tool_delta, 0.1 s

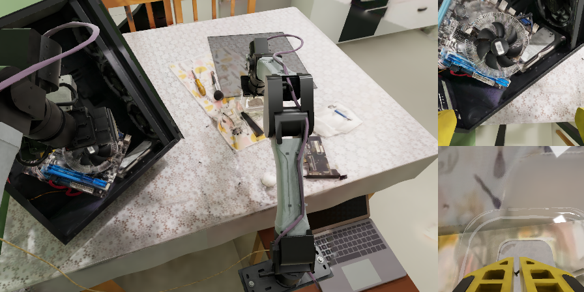R 117 674 774, -3 86 51, 100 0 6, 4. L -264 404 335, -13 87 47, 95 -2 30, 94. Camera 719, 0 78 62, 100 1 0

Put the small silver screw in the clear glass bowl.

R494501507500498501499 L500500500
